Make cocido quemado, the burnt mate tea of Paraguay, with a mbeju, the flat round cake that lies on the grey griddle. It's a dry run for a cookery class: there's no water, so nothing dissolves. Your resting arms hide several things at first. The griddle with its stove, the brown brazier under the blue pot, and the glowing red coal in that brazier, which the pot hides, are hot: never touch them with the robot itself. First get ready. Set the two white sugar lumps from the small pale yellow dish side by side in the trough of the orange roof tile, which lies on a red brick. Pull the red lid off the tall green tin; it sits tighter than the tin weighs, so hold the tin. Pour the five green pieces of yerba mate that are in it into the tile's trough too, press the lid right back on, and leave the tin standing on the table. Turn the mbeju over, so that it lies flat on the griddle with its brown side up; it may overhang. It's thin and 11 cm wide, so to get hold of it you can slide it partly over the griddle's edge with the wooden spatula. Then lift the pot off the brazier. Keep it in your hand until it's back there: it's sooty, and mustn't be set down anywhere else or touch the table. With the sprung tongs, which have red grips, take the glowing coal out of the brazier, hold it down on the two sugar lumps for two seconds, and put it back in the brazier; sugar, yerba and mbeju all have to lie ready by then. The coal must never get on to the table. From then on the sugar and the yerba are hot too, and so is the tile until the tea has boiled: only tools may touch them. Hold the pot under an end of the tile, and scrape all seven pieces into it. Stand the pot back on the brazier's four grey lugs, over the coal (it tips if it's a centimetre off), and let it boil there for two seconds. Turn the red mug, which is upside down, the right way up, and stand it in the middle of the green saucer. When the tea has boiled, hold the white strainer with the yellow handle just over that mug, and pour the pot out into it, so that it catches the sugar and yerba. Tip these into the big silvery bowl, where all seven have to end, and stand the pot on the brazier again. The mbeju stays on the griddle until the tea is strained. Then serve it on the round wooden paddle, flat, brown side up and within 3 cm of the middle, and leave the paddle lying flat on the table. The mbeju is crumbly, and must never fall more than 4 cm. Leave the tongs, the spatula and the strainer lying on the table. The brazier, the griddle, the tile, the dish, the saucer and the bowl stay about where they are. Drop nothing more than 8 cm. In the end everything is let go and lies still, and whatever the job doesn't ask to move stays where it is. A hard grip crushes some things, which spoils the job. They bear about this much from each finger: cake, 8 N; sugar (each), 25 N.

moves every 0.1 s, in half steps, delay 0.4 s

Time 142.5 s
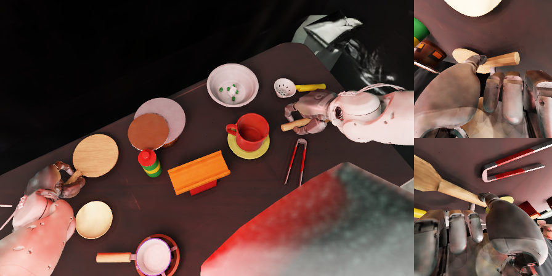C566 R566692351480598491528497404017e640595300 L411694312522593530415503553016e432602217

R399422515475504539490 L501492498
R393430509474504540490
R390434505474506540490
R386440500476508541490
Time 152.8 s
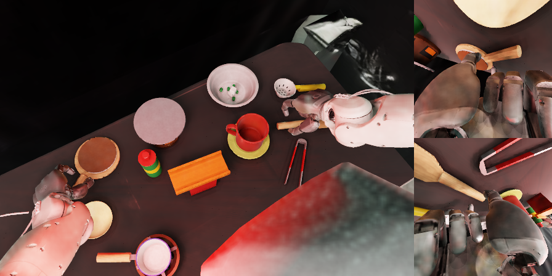C566 R565692353482598498512500401044e638595302 L413695310515592535408500538044e432599219

R441454581 L497494498e503482511
R437454584
R438454582
R440454578
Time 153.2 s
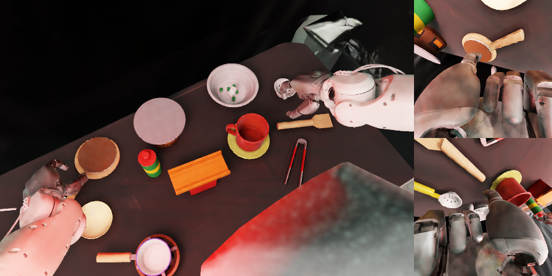C566 R560679362482598498511500401044e637593303 L413686310515592535408500538044e430593216

R441456577
R452466562
R461474547
R480486523 Le503490511
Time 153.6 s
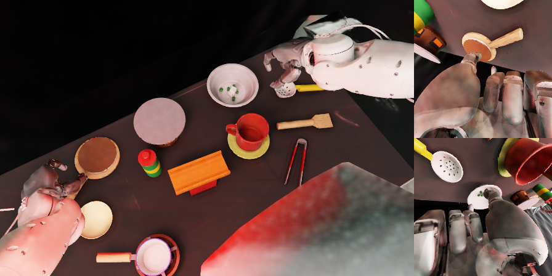C566 R548670380482598498511500401044e625592311 L413685310515592535408500538044e430591218

R491496504 Le503490511
hold
hold
hold
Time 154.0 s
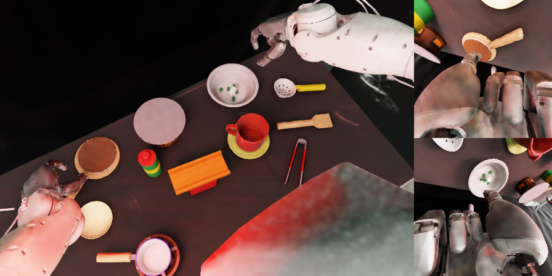C566 R539663392482598498511500401044e614591317 L413685310515592535407500538044e430591218

hold
hold
hold
hold
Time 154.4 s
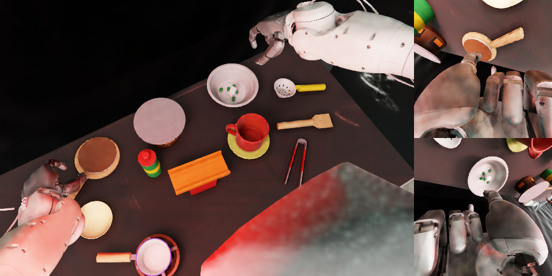C566 R539663392482598498512501401044e613591317 L413685310515592535408500538044e431590219

hold
hold
hold
hold
